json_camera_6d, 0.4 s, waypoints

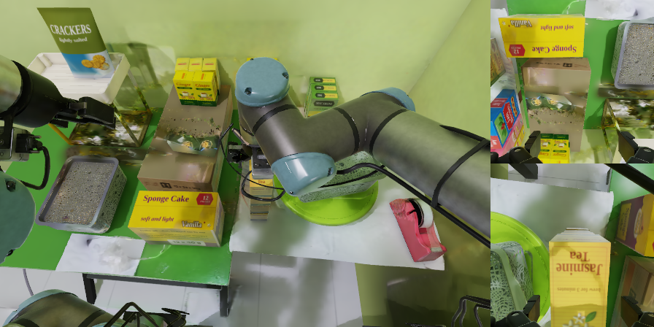R 35 1 638, 4 37 93, -100 3 3, 88. L -292 -77 479, 6 9 99, -100 -2 6, 87. Camera 771, -4 -53 -85
{"right": {"position": [0.035, 0.001, 0.638], "rotation": [0.019, 0.927, -0.374, -0.999, 0.031, 0.027], "gripper": 0.088}, "left": {"position": [-0.292, -0.077, 0.479], "rotation": [-0.029, 0.995, -0.093, -0.998, -0.023, 0.062], "gripper": 0.087}}

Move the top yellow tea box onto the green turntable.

{"right": {"position": [0.035, 0.004, 0.641], "rotation": [0.010, 0.927, -0.374, -0.999, 0.024, 0.031], "gripper": 0.048}, "left": {"position": [-0.292, -0.077, 0.478], "rotation": [-0.029, 0.995, -0.092, -0.998, -0.023, 0.062], "gripper": 0.087}}
